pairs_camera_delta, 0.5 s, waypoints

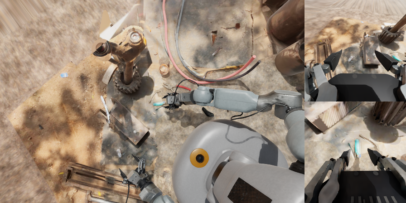R 68 6 1248, -63 12 77, -8 -99 9, 50. L -135 304 1033, -62 -47 63, 65 -76 6, 92. Camera 1307, 0 -7 -100

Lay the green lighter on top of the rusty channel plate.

R: position x=-21 y=+6 z=+39 rotation rx=-0.4 ry=-0.6 rz=+0.5 grip=-1
